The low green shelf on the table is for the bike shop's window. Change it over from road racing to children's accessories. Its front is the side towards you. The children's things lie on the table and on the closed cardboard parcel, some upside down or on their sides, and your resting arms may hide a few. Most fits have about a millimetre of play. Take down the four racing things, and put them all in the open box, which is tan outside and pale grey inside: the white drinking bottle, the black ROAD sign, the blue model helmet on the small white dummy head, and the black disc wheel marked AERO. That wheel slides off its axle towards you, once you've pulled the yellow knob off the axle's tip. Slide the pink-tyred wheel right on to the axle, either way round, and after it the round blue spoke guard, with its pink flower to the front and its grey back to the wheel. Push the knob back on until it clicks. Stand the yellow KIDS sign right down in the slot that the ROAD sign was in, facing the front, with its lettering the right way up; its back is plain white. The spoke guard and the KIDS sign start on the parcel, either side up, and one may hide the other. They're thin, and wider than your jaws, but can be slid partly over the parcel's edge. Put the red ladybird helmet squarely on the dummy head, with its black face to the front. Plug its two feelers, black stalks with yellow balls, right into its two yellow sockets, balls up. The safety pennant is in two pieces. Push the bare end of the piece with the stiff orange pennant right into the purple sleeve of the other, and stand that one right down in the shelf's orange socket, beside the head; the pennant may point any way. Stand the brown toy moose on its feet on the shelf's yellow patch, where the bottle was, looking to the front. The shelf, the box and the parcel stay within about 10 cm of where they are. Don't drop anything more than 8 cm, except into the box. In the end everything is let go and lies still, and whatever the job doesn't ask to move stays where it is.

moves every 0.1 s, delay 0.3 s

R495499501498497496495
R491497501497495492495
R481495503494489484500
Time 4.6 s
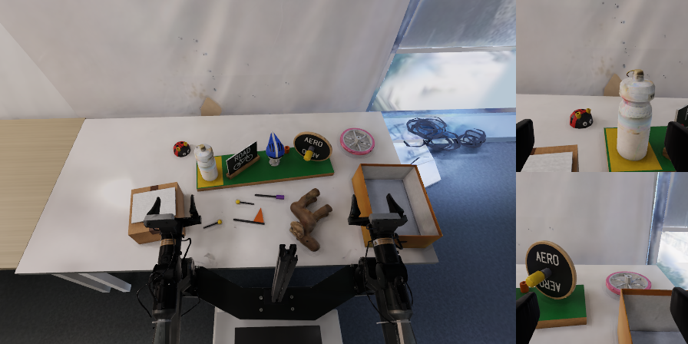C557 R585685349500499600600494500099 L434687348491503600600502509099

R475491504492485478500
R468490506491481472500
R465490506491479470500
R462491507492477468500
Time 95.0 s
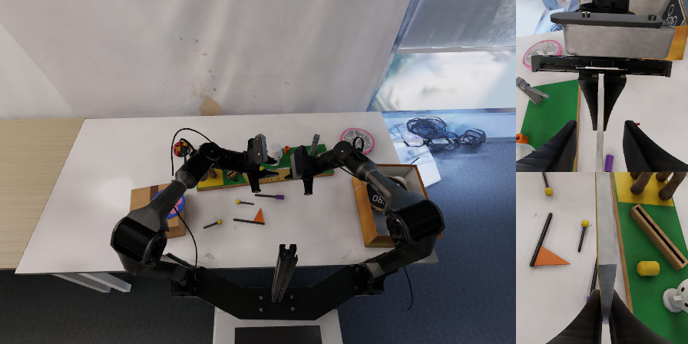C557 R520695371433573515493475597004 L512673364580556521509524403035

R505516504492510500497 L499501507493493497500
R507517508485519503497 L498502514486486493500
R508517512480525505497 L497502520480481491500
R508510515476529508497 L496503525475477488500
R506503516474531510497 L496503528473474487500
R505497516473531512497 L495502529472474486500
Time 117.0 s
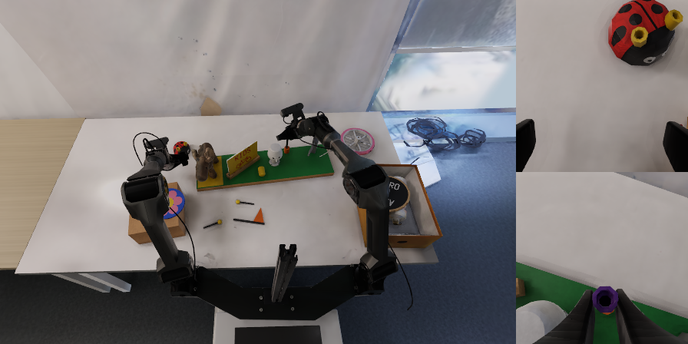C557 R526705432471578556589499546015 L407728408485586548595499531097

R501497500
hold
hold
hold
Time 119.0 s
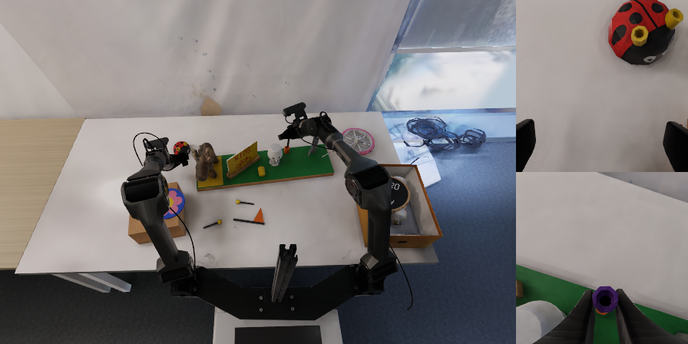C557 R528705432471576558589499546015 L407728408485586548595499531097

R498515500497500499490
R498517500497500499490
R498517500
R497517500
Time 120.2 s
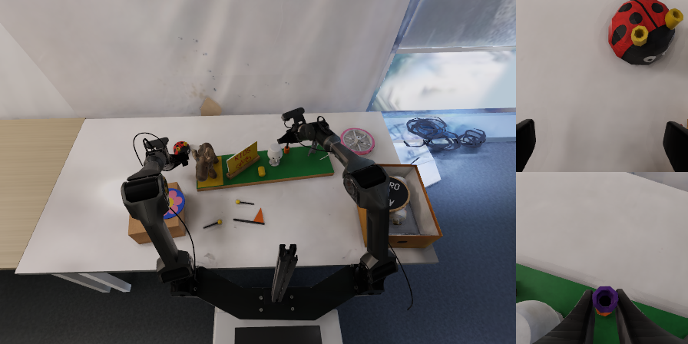C557 R527712432471576558589500546015 L407728408485586548595499531097

R499506499
R498506499
R499505499
R499505499
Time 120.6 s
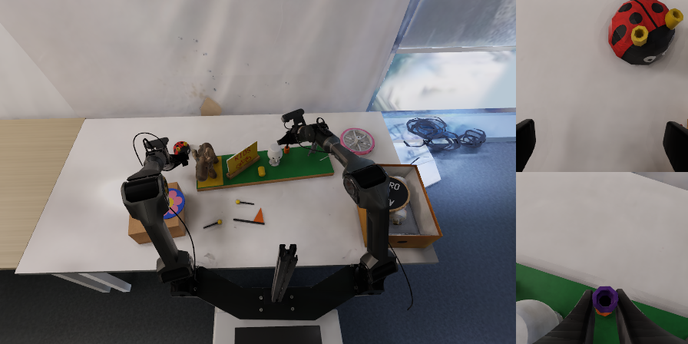C557 R527712432471576558589499546015 L407728408485586548595499531097

R499504499
R499503499
hold
hold
R500501500499500500514 L501497509500499500500
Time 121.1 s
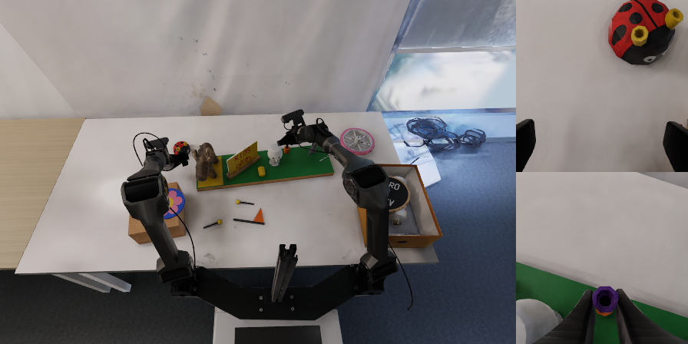C557 R527713432471576558589499546015 L407728408485586548595499531097

R500501500499500500512 L501494518
R504493493499500500509 L504488533499498499500
R507482487 L506483542499498499500
R519473484500503500525 L509484542
R529466485500506501525 L511487539499498501500
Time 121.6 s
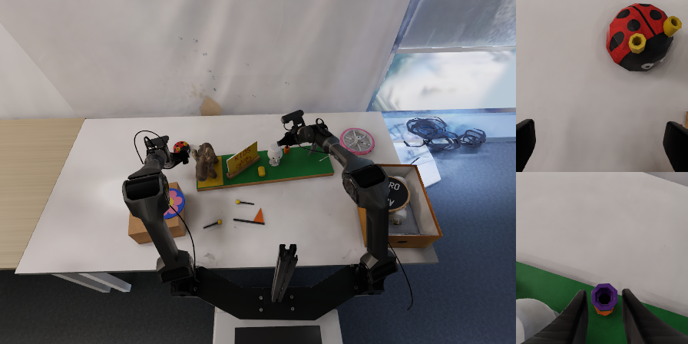C557 R528714431471577557589499546025 L408727415486587548595498533097

R551473497500513502512 L512497529499499502500
R569482509500518503500 L511505521499501503500
R580491517499522502500 L505509514499501503500
R583494521500523502500 L499510510
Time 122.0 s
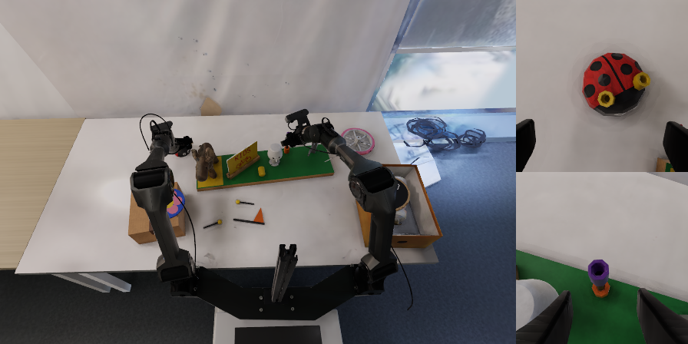C557 R535706428473577558591500542049 L411724427485587548594498534097

R581496519500522502500 L496506508
R581499519500522501500 L496503507
R580507513499521500500 L497499506
R580514507498521500500 L497496505
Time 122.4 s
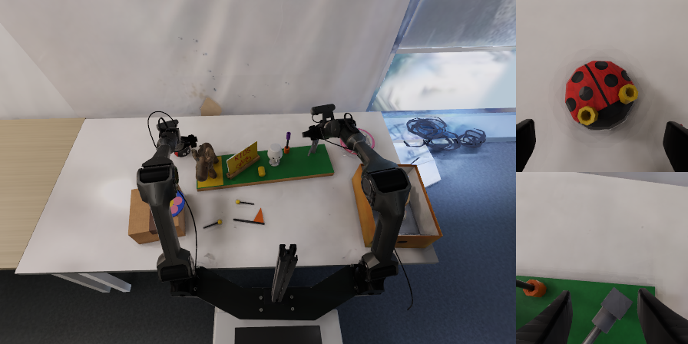C557 R561705434486577562598502519049 L413729430484588546595500533097

R575519502497519499500 L497494504
R570522500497518499500 L497493504
R558523501497514499500 L497493504
R549523502498512499500 L497493504
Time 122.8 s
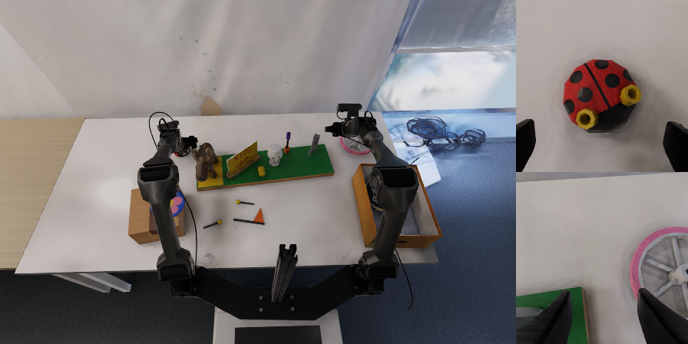C557 R590711437503580560600501494049 L413730431484588545595500533097

R535520506499508500500 L498495503
R526516511500506500500 L498497502
R517510514502504500500 L499498501
R511507514503503500500
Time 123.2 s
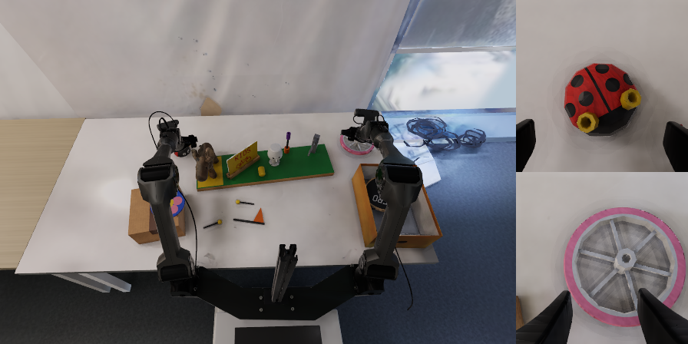C557 R604720436510582556598500483049 L412729431484587546595500533097

R508503512503502499500
R507500510503502499500
R506496508
R505494506
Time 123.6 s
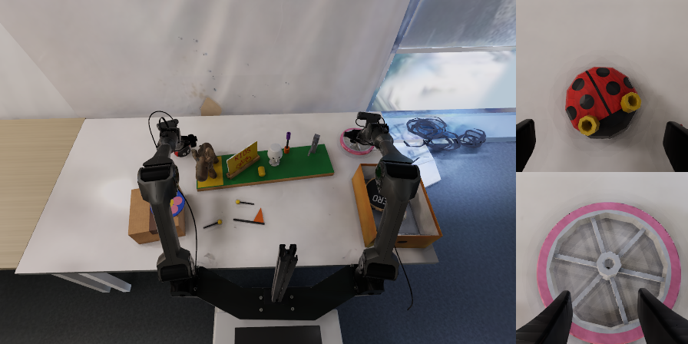C557 R607726439511583555598500480049 L412729432483587547594501533097

R504492505
R504492505
R504492505
R504492505
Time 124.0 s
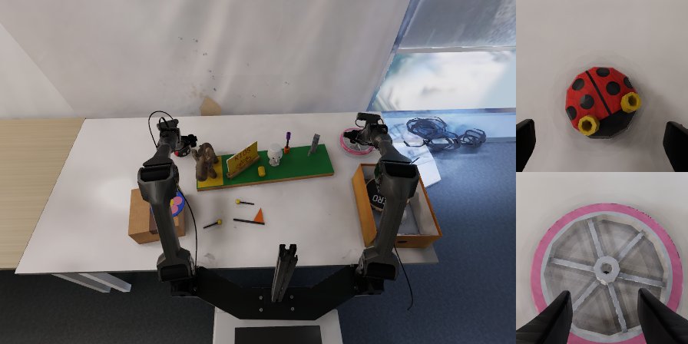C557 R607727440512583555598499480049 L412729432483587547594501533097

R503494503
R503497502
R502498501
R501498500
hold
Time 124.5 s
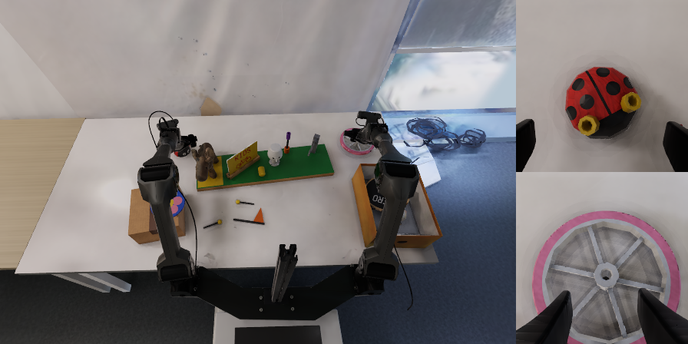C557 R608725441513582556598499479049 L412729432483587547594501533097

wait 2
L499508505
L497517510
L496524514
L495529514
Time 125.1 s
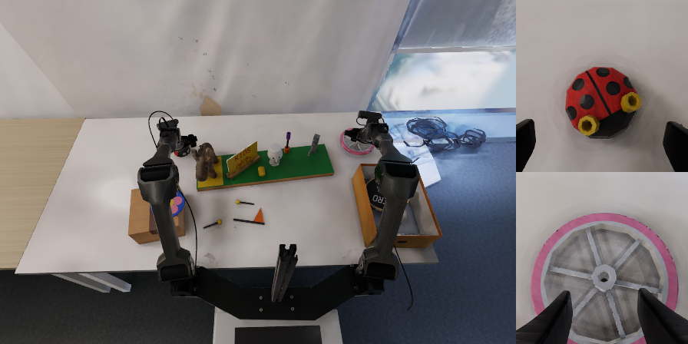C557 R608725441513581557598499479049 L412729432483587547594500533097

L496527513
L496522511500500501500
L496516508
L497512506
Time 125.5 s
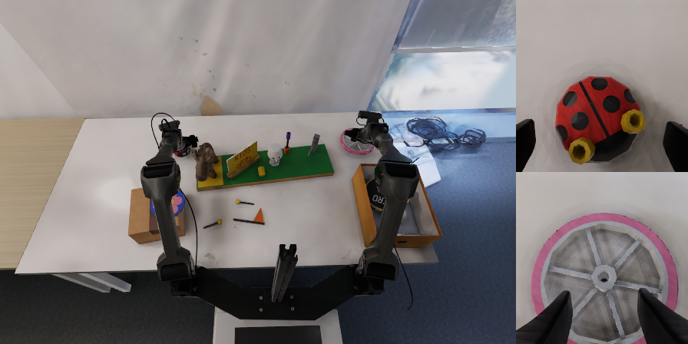C557 R608725441513581557598499479049 L411737437484587547595500532097

L498508504
L498505502
L499504500
L499503500
